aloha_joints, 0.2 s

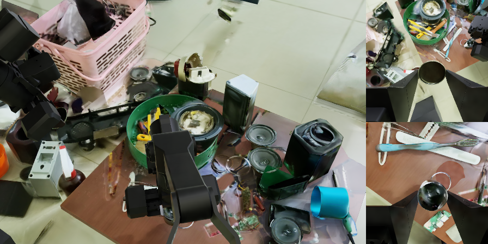R joints 42 111 82 -55 0 0, 286 -51 56, 9 8 -99, 67 -74 0, 42. L joints -24 69 78 -71 0 0, 247 199 249, 44 -20 -87, -42 -91 0, 43. Camera -63 -294 769, 59 37 -72, 53 -85 0
[-0.423, 1.198, 1.363, -1.232, 0.005, 0.005, 0.50, 0.737, 1.941, 1.437, -0.952, 0.006, 0.004, 0.49]

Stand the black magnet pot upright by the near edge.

[-0.423, 1.198, 1.363, -1.232, 0.005, 0.005, 0.43, 0.832, 1.846, 1.265, -0.875, 0.005, -0.002, 0.42]
